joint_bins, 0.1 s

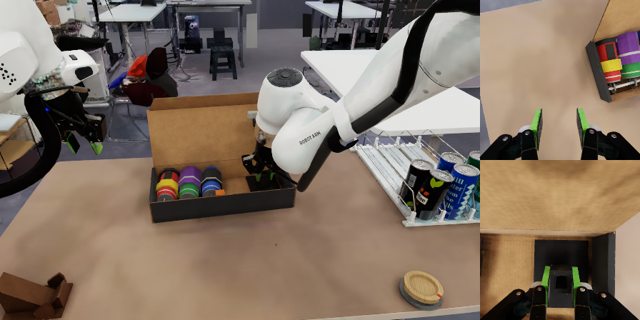R joints 14 24 17 -109 -31 151 47, 626 -77 42, 39 4 -92, 10 -99 0, 29. L joints -52 -23 42 -136 21 136 -12, 528 336 202, 33 -7 -94, -19 -98 0, 45. Camera -149 53 564, 85 -7 -52, -8 -100 0

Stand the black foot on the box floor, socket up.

128 128 128 128 128 128 128 15 128 128 128 128 128 128 128 136
